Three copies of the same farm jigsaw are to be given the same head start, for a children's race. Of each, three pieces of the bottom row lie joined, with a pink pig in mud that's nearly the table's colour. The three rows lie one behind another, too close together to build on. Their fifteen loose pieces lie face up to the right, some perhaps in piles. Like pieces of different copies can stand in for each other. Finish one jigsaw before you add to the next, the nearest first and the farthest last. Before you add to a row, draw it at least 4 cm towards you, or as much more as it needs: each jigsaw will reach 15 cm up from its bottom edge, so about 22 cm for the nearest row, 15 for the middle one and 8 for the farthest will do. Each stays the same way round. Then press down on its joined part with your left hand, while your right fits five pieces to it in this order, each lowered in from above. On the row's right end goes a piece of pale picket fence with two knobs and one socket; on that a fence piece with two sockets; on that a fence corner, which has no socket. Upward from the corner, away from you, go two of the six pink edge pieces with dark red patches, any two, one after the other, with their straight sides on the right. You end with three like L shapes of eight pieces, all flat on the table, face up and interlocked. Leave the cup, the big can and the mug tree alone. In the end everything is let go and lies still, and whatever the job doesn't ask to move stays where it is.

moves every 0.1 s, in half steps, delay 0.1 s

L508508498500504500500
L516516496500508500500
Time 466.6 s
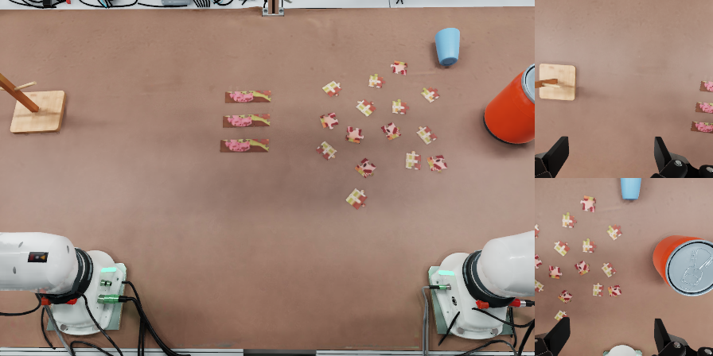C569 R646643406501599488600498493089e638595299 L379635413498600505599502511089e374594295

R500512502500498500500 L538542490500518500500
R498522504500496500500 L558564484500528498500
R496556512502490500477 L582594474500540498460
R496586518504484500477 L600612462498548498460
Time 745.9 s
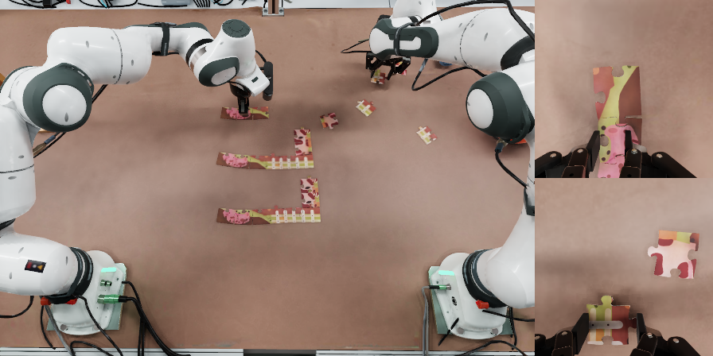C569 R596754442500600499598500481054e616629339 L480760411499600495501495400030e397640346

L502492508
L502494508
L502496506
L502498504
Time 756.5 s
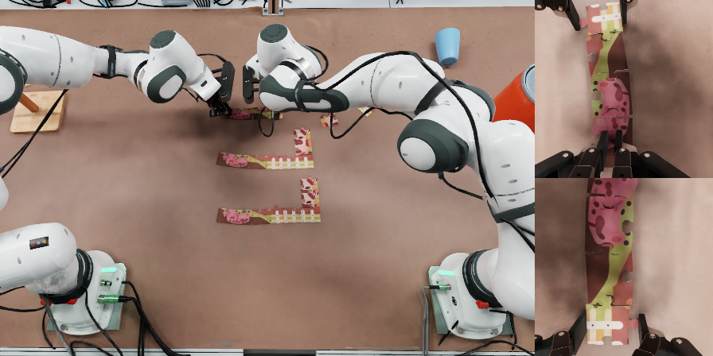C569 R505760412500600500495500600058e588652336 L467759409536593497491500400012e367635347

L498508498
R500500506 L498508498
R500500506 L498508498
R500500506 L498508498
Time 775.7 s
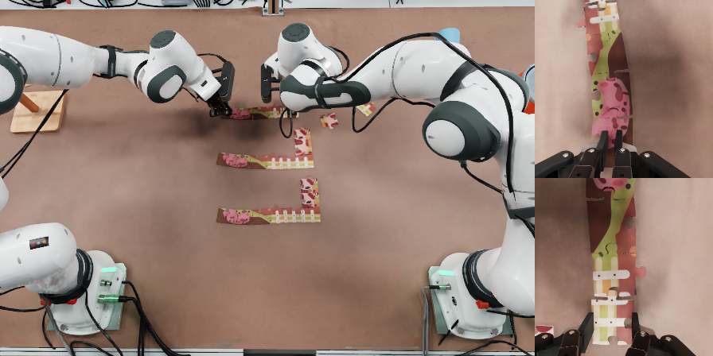C569 R518759411500600500498500600044e596640336 L467759410537593497491500400012e367635347

L498508496
L498508496
L498508496
L498508496
L498508496
L498508496
L498508496
L498508496
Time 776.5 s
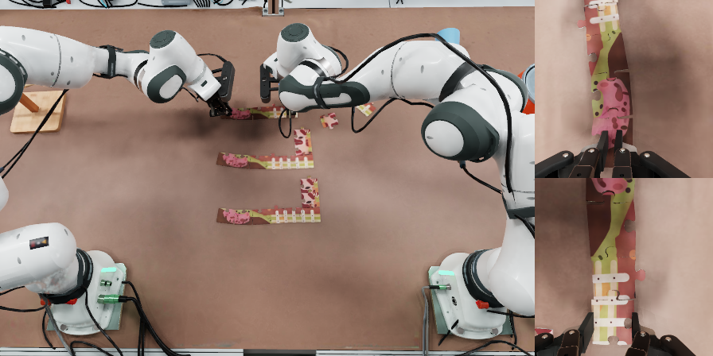C569 R517759411500600500497500600044e596641337 L467759410537593497491500400012e367635347

L498508496
R502500498500500498514 L498508496
R502504498500500498505 L498508496
R502504498500500498505 L498508496
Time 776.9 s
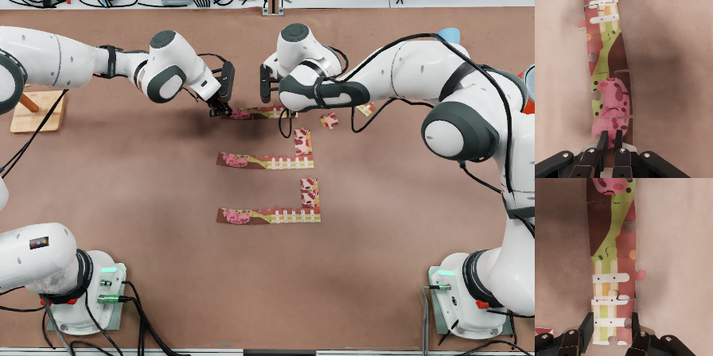C569 R518759411500600500497500600048e596641337 L467759410537593497491500400012e367635347

R502502500 L498508496
L498508496
R500502502 L498508496
R500502504 L498508496
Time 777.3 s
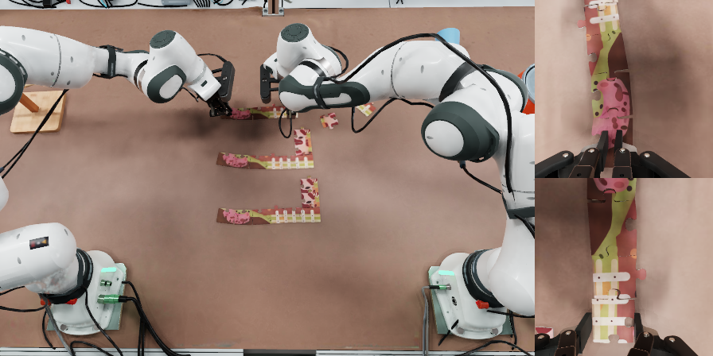C569 R518759411500600500497500600049e596641337 L467759410537593497491500400012e367635347

R500502506 L498508496
R500502508 L498508496
R500502508 L498508496
R500502510 L498508496
R500502510 L498508496
R500502510 L498508496
R500502510 L498508496
R500502508 L498508496
R500502508 L496508496
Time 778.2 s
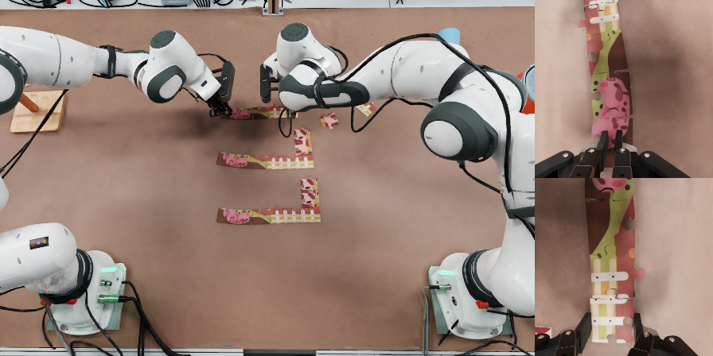C569 R518759412500600500497500600049e596641337 L467759410537593497491500400012e367635347

R500500506 L498508496
L498508496
L498508496
L498508496
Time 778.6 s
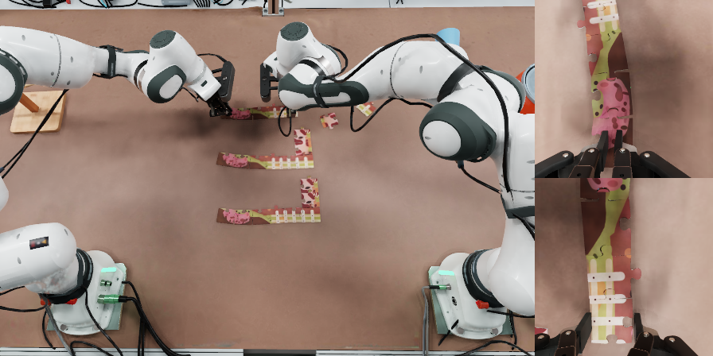C569 R518759413500600500497500600049e595642337 L467759410537593497491500400012e367635347

L498508496
L496508496
L498508496
L498508496
L498508496
R500492498500500500517 L498508496
R500484498500500500517 L498508496
R514472498500504500515 L496508496
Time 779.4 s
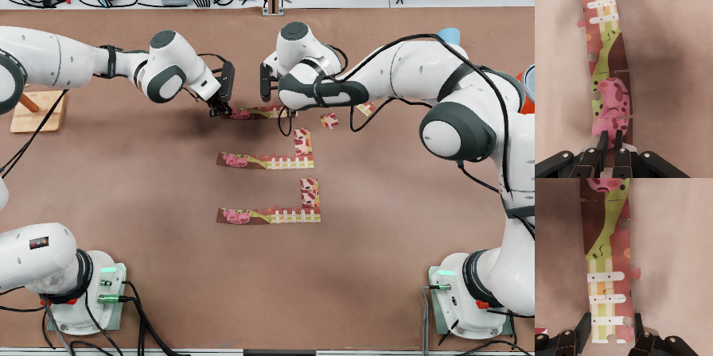C569 R518759413500600500497500600056e596642337 L467759410537593497491500400012e367635347

R526460498500508500500 L498508496
R564454498498522500500 L498508496
R598454496498536500500 L498508496
R644464490496554502500 L496508496
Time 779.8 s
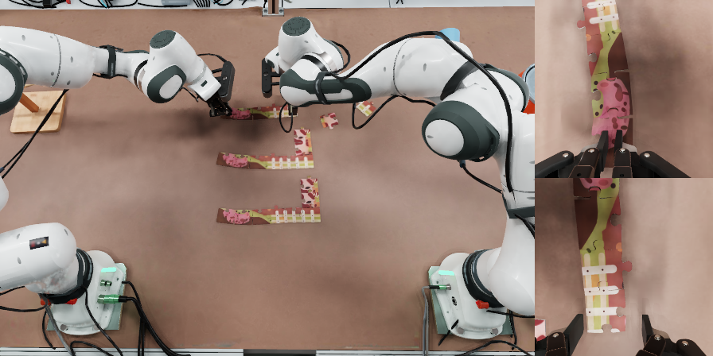C569 R521756415501600501500499600065e597639337 L467759410537593497491500400012e367635347

R672474483496566504500 L498508496
R690482477498572504500 L498508496
R696486471498576504500 L498508496
R694486467498578506500 L496508496
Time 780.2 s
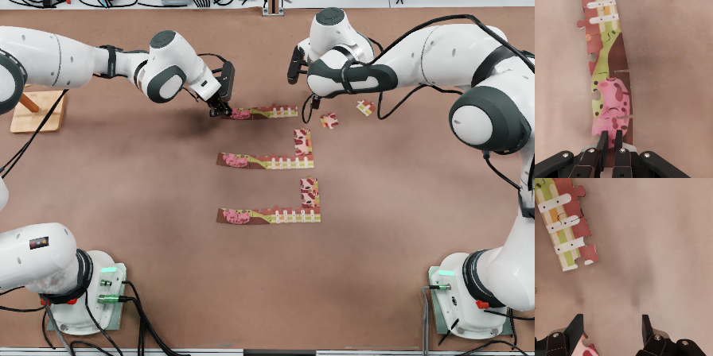C569 R544754419502600501528499596065e606630336 L467759410537593497491500400012e367635347

R688486465498578506500 L498508496
R668488467500570506500 L498508496
R646490468500564506500 L498508496
R602498468500550506500 L498508496
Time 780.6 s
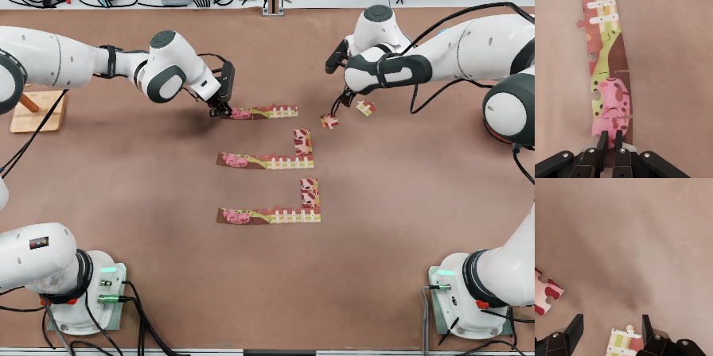C569 R573754420503600499558499581065e616621333 L467759410537593497491500400012e367635347

R568506468500540506500 L496508496
R532512470502528506500 L498508496
R512514474502520506500 L498508496
R502510476502514506500 L498508496
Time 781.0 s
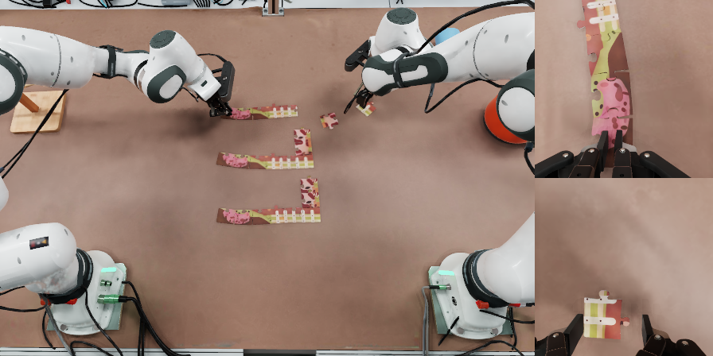C569 R584756419503600499570499572065e620618332 L467759410537593497491500400012e367635347

R498508480500512506500 L498508496
R498504482500512506500 L496508496
R498502484502512506500 L498508496
R498502484502512506500 L498508496
R498502484502512506500 L498508496
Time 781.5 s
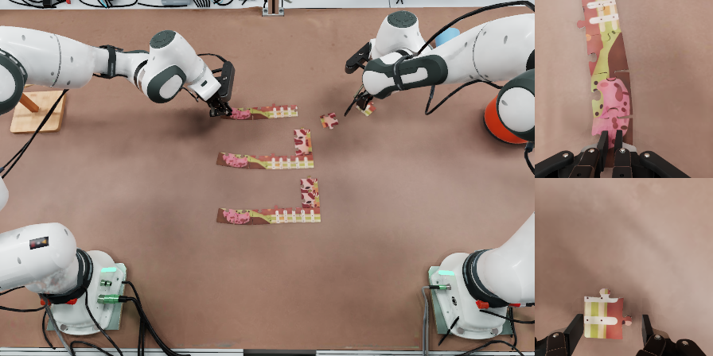C569 R584757418502600499570499571065e620618332 L467759410537593497491500400012e367635347

R498502484500512506500 L498508496
R498500484500512504500 L498508496
R500498486500508504500 L496508496
R502496490 L496508496
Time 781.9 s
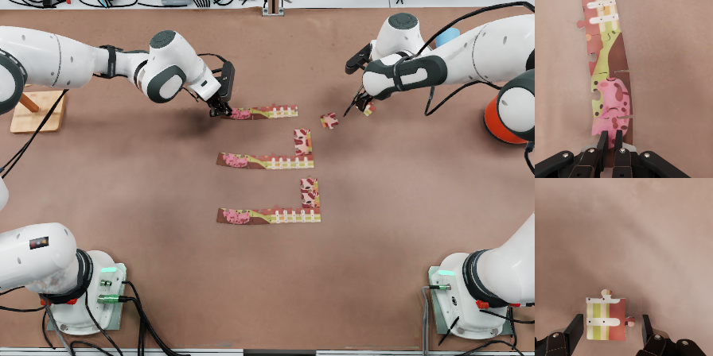C569 R584758417501600499572500569065e620618332 L467759410537593497491500400012e367635347

R502492492 L498508496
R504490496 L498508496
R504490498 L498508496
R502494500 L496508496
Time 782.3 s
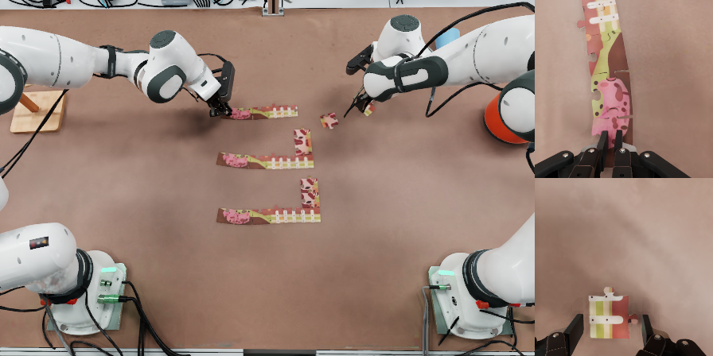C569 R584757416500600500574500568065e620617331 L467759410537593497491500400012e367635347

L496508496
L498508496
R500504500 L498508496
L498508496
L496508496
L498508496
L498508496
L498508496
L496508496
L496508496
R498508500 L498508496
R498512500 L498508496
R498514500 L498508496
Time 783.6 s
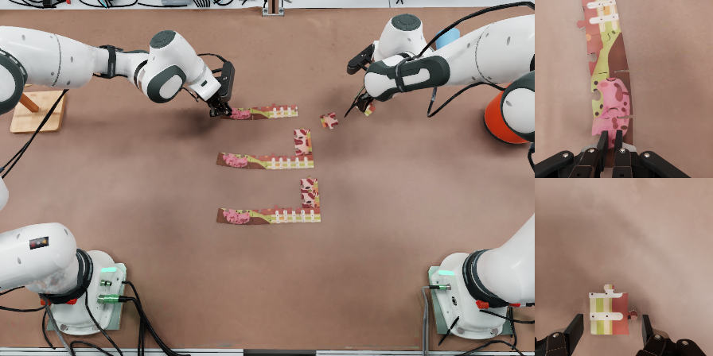C569 R584757416500600500574500568065e620617331 L467759410537593497491500400012e367635347

R498518502 L498508496
R496516504 L496508496
R496514506 L496508496
R496512508 L498508496
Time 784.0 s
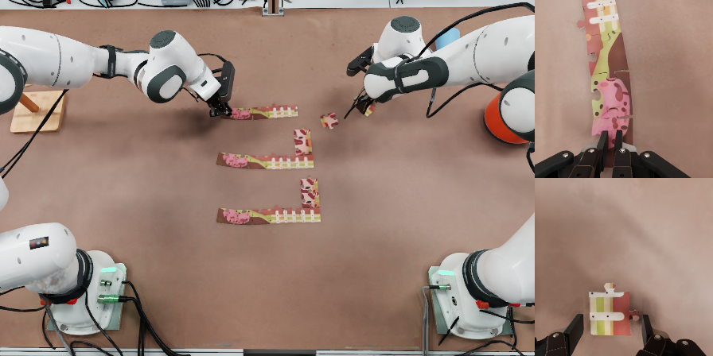C569 R584758415500600498574501568065e620617331 L467759410537593497491500400012e367635347

R496510510 L498508496
R494508510 L498508496
R494506512 L496508496
R494504512 L498508496
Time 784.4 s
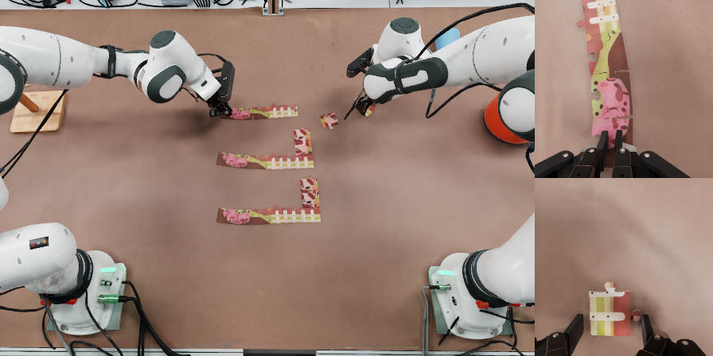C569 R585759414500600498574501568065e620618332 L467759410537593497491500400012e367635347

R494504512 L498508496
R494504512 L498508496
R496504510 L496508496
R496504508 L498508496
R498504506 L498508496
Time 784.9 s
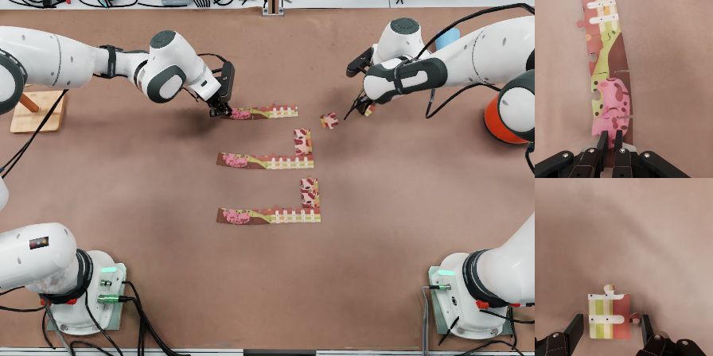C569 R584759415500600499574501568065e620618332 L467759410537593497491500400012e367635347

R498502506 L498508496
R498500504 L496508496
L498508496
L498508496
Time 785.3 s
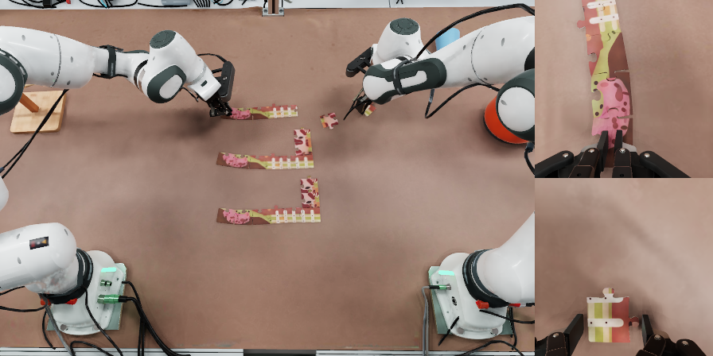C569 R584760416500600499574501568065e620618332 L467759410537593497491500400012e367635347

L496508496
L498508496
L498508496
R502500500500500498477 L498508496
R502500500500500498477 L498508496
